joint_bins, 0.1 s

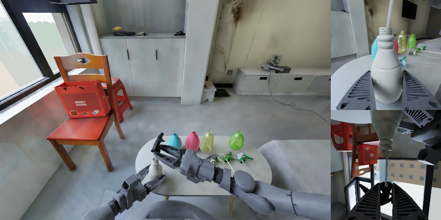R joints -24 -59 -83 -99 -137 -43 -11, 413 60 246, 41 91 6, -91 41 0, 30. L joints 79 14 4 -89 -3 -19 -32, 424 74 52, 74 -62 -26, -64 -77 0, 82. Base. Camera 41 23 734, 81 1 -59, 0 -100 -1

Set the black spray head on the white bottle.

126 137 128 142 128 123 124 0 128 128 128 128 128 128 128 88 128 128 128
